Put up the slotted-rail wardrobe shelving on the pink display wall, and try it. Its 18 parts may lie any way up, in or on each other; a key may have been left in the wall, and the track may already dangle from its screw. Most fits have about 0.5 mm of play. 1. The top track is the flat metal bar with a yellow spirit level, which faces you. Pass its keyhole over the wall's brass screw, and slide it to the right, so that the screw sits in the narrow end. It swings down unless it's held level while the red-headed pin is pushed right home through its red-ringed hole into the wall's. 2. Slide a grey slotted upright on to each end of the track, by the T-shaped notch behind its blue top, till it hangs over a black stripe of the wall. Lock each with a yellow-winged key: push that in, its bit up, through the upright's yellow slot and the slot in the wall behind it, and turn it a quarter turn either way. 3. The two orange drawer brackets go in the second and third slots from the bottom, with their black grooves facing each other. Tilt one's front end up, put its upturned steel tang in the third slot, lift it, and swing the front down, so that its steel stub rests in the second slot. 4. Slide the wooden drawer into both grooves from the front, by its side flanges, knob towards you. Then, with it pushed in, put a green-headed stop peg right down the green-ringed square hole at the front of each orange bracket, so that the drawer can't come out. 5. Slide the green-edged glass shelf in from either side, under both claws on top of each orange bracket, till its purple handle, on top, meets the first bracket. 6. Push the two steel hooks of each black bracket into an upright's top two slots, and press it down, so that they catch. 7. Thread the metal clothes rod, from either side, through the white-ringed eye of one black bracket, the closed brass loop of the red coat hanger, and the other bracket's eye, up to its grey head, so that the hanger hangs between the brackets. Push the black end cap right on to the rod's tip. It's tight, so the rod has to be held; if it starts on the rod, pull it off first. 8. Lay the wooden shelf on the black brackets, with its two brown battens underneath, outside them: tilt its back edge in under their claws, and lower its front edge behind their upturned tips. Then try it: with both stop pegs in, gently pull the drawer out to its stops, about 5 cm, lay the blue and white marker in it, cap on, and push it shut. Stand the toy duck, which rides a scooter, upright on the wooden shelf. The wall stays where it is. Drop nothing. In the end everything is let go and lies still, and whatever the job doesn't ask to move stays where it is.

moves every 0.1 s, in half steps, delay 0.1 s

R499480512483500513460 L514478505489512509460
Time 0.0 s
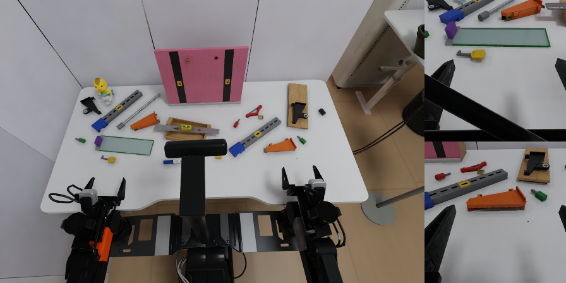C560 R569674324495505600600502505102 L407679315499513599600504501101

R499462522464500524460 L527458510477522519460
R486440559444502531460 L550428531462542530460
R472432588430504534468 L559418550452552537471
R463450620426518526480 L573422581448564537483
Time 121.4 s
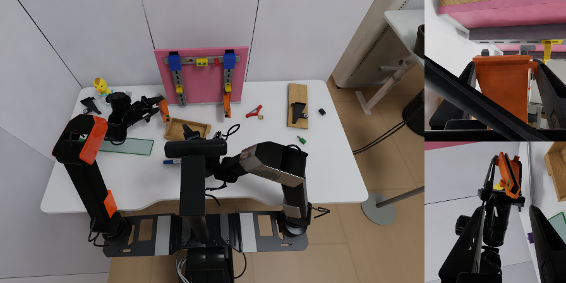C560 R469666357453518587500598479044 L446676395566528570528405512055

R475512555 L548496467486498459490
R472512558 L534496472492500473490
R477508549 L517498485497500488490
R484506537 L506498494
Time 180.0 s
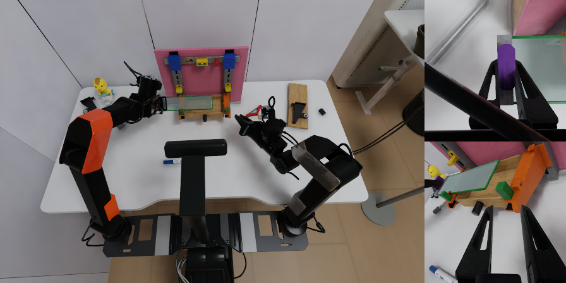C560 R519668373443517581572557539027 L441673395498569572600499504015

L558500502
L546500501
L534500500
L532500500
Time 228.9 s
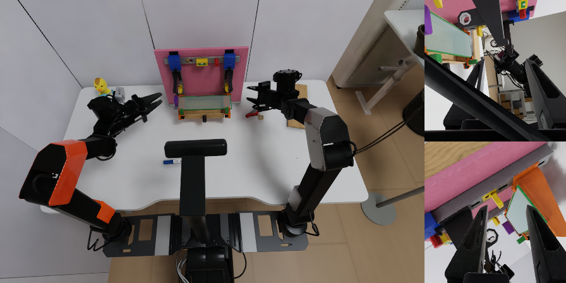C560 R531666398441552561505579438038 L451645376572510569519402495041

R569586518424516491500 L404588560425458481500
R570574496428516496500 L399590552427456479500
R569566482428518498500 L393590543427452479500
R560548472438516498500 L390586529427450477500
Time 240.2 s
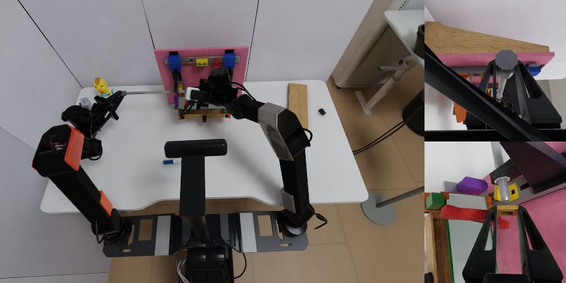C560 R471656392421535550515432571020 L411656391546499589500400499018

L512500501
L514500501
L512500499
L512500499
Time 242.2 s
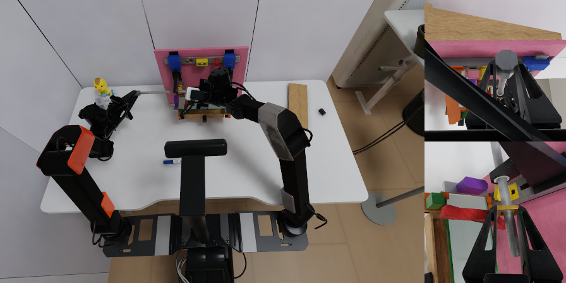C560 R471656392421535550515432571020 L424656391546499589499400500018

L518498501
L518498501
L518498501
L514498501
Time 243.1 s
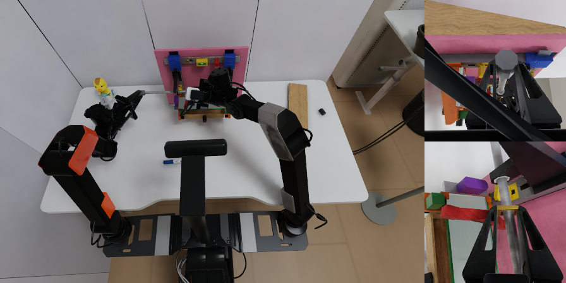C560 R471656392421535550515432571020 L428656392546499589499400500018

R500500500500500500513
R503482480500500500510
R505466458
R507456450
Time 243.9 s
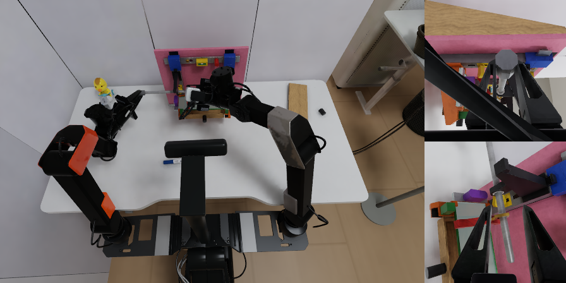C560 R472647384420533551516430570031 L428656392546499589500400499018

R500508498
R500508498
R500508498
R500506498
hold
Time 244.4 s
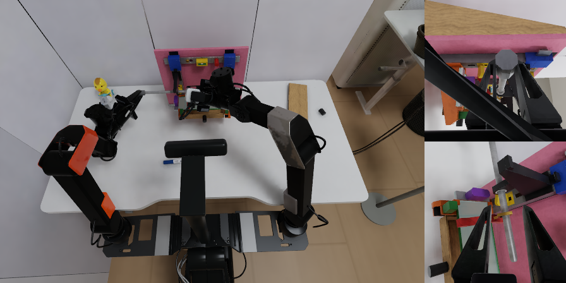C560 R472648384421534551515431571031 L428656392546499589500400499018

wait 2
R526482496490506501510 L510500501
R553462489482512505510 L520500501
R590432475473522512506 L526500502
R614410465469528516500 L528500502
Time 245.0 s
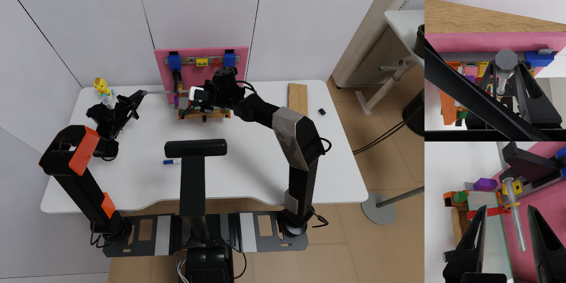C560 R478647381423540550520440578040 L430656392546499589499400499018

R625414450465532518500 L528500502
R628422442463534518500 L528500502
R627450454452542523500 L528500502
R626470472444552529500 L528502502
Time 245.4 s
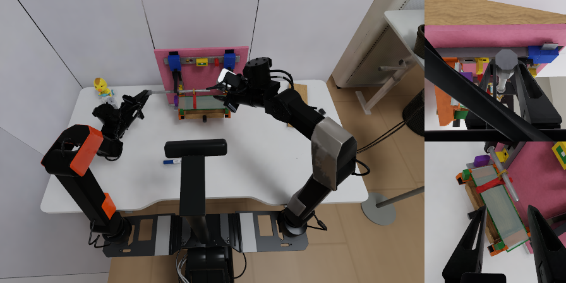C560 R502633372431546555545468583040 L435656392546499589499400499018

R610496501442558530500 L528500502
R595512520444560531500 L528500502
R586526535446562531500 L528500502
R581532545446564533500 L528500502
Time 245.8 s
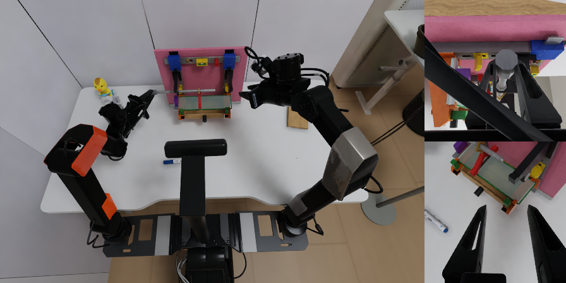C560 R525634373445557561581519556040 L441656392546499589499400499018

R579538553448566535500 L528502502
R579542557450566535500 L528502502
R583546557454566537500 L528500502
R587548557456568537500 L528500502
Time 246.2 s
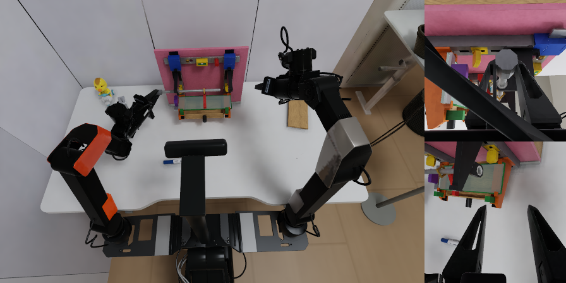C560 R538641382456566561587549509040 L445656392546499589499400499018

R591552556456570537500 L528500502
R593556556457570539500 L526502502
R599558554459572540500 L516502501
R603562550462572538500 L508500500
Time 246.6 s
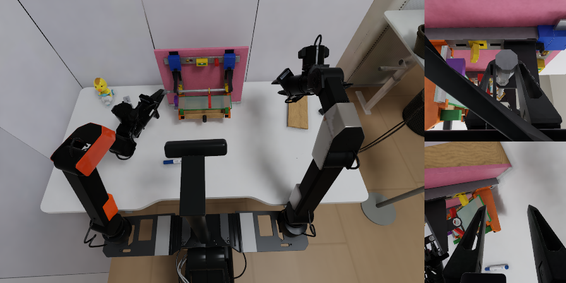C560 R555652392466574558560565453040 L449656393546499589499400499018

R606562543464572538500 L502500502
R608564535465574540500
R613564527467574540500
R615564521470574538500
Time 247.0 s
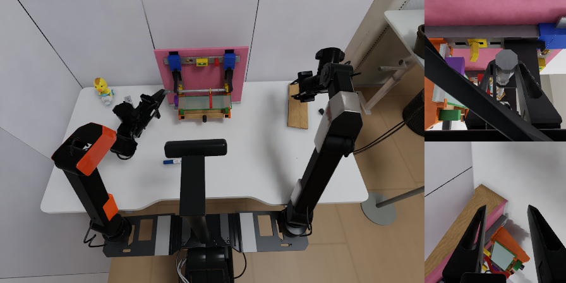C560 R575664399473580554507557418040 L450656393546499589499400499018

R618566511470576538500
R618566503469576540500
R617566495471576540500
R617566489474576538500
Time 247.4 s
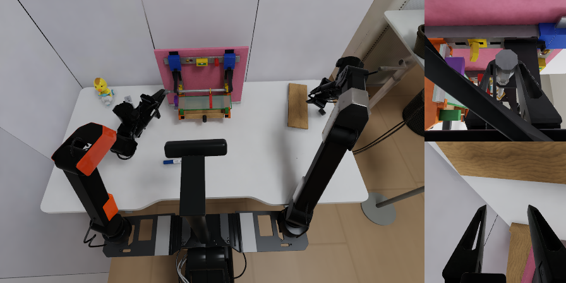C560 R597677401477584549448532421040 L450656393546499589499400499018

R601558484478568533500
R587550481482558529500
R563534486489540521500
R547524489493528514500
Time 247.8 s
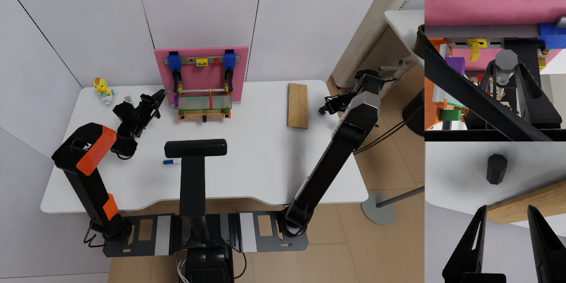C560 R616689398479587545412504452040 L450656393546499589499400499018

R524510495498514508500
R508502500
R502498502
hold
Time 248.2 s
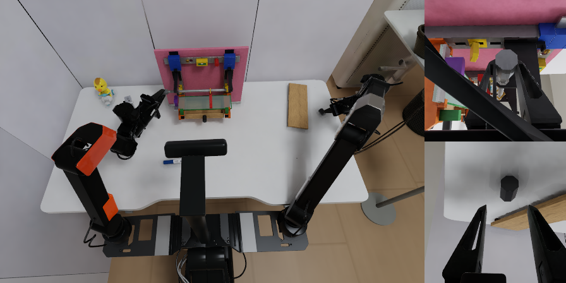C560 R619691397479587545409500458040 L450656393546499589500400499018

hold
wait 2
R500502504 L502500500
R496508506500504500500 L504500498
R494510504 L504500498
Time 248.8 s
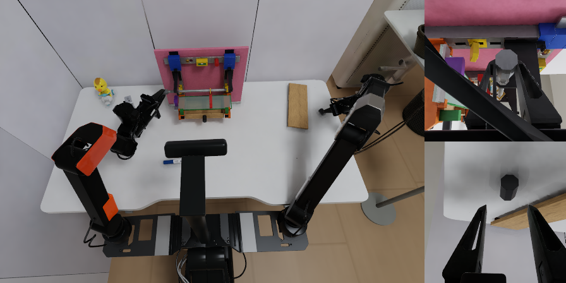C560 R619691397479587545409500458040 L450656393546499589500400499018

R494514502 L506500498
R494514504500502500500 L508500498498500502490
R494510504 L506500498
R494512504 L506498496
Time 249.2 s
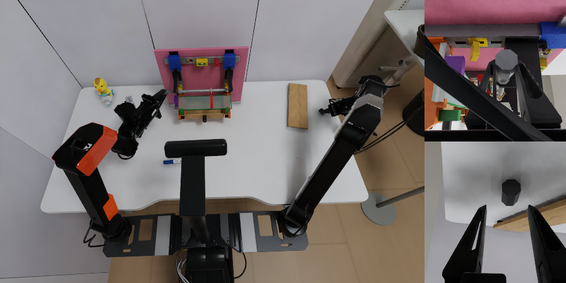C560 R619693398479586546408499460040 L451656393546500589500400500018

R494512506 L504500496
R494514506 L504500498
R494514506 L506500498
R496516508 L508500497
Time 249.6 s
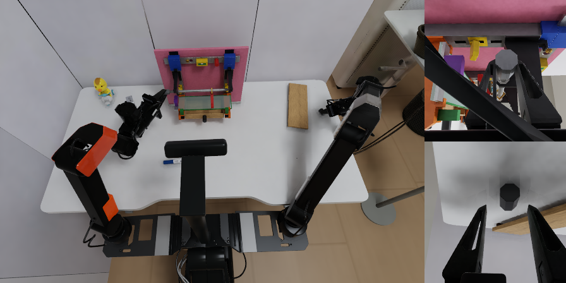C560 R618695399480586546408499461040 L451656393545500589500400500018

R496514506 L508500497
R496516506 L510500497
R496516506 L510500497
R496516506 L510502499
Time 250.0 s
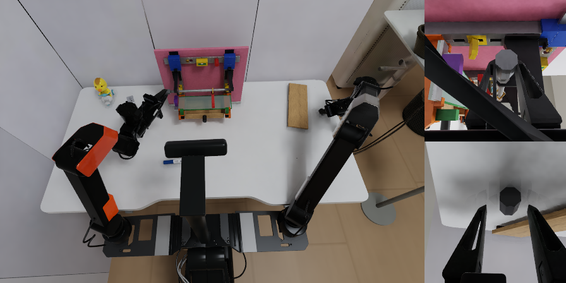C560 R618697400480586547408500461040 L452656393545500589500400500018

R496512504500500500494 L514500499
R498510502500500500494 L518500497
R498506502 L516502497
R498504502498500498492 L516500497
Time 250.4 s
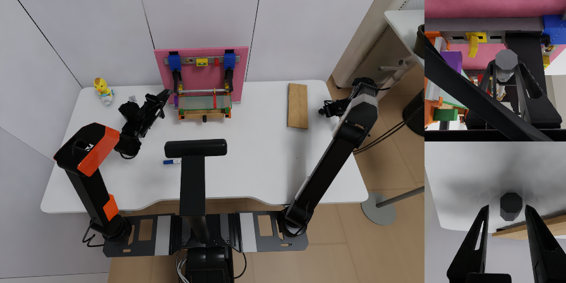C560 R617698401480586547408500461036 L454656393545500589501400500018

R498506502498500500492 L518500499
R496504502500500500495 L516500499
R498504500500500500480 L514500497
R498502500500500500480 L510500497
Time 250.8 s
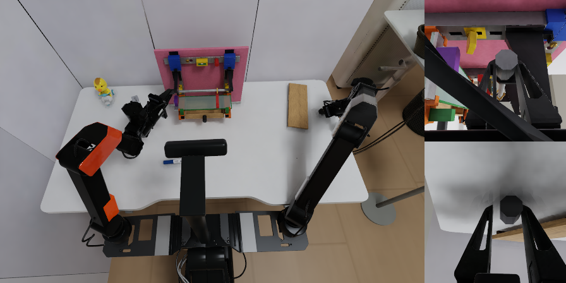C560 R617699401480586546408500461024 L457656393545500589501400500018

R498500500500500500489 L510500499
R498500500500500500490 L510500499
R498500500500500500490 L508500498
R500500500500500500490 L504500496
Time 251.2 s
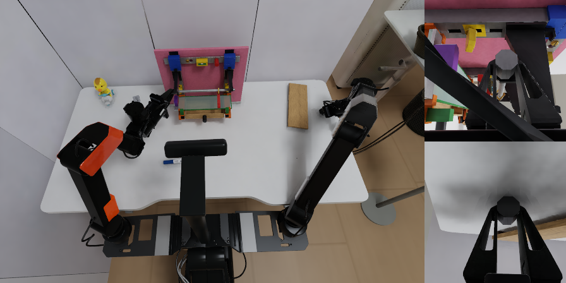C560 R617699401480586546408500461019 L458656393545500589501400500018

hold
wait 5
R500472502
R500444506502498498490
R476432535517482485490
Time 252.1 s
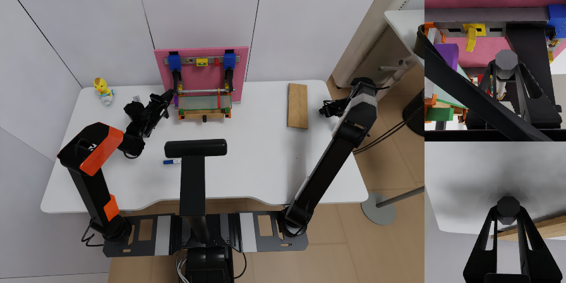C560 R617697401480587545408499461019 L458656393545500589501400500018

R448438561530468474490
R405450578540454466490
R383460581546446463490
R364464566550446461490
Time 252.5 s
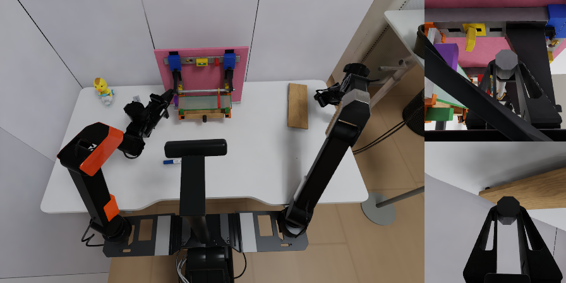C560 R606686413483578560422526444019 L458656393545500589500400500018

R359466549550448463490
R352460523550450467490
R353456509552454469490
R355452487554458471490
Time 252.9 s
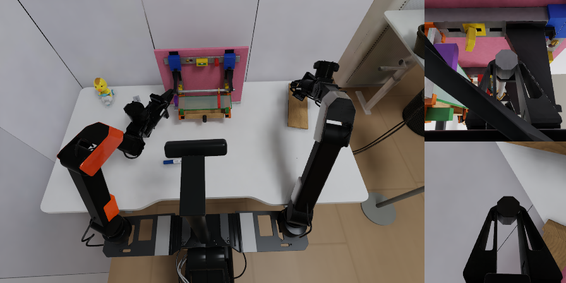C560 R579677423476558578455564438019 L458656393545500589500400500018

R356452471554460473490
R363452449554464475490
R368452438554466477490
R377454420553468481490
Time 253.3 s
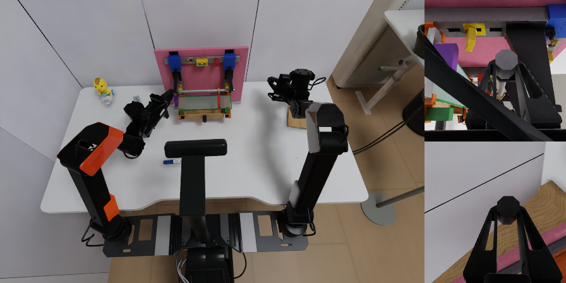C560 R549666416461528588487593465019 L458656393545500589500400500018

R383458411551470485490
R403468410543476491490
R421474417536480494490
R441486444522488495490
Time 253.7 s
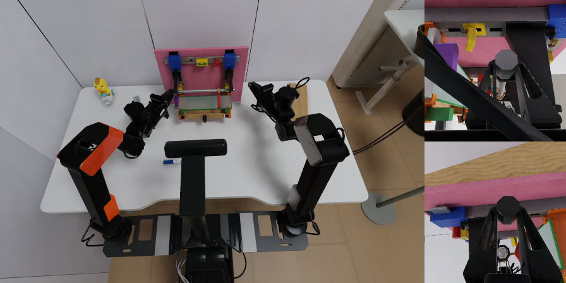C560 R531658402449506586498600492019 L458656393545500589500400500018

R454496469510496497490
R467498488
R476500495
R486500499
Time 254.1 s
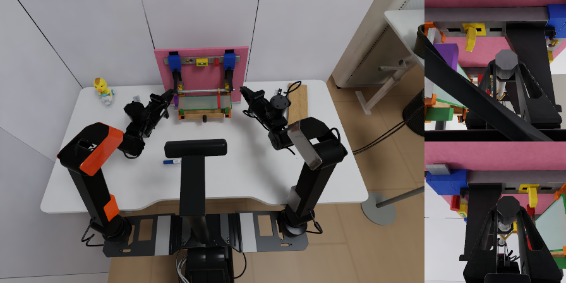C560 R523657396446500584499600499019 L458656393545500589500400500018

R490500499
R494500500
hold
hold
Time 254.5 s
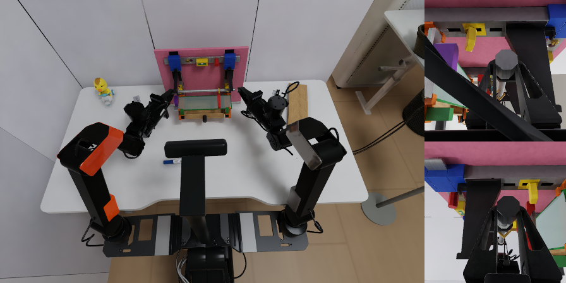C560 R521657396446501584500600499019 L458656393545500589500400500018

hold
R498498500
R496498498
R494496498
R492496498
R494498500
R494500500
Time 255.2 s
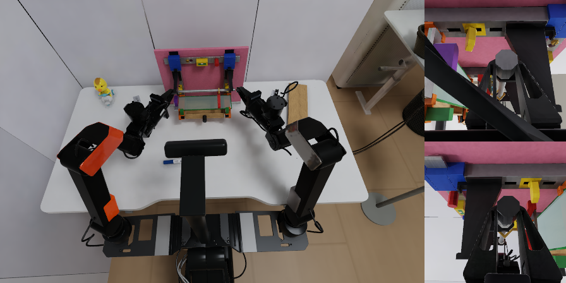C560 R520657396446501584500600499019 L458656393545500589500400500018

R496502500
R496500500
R494500500
R492500500
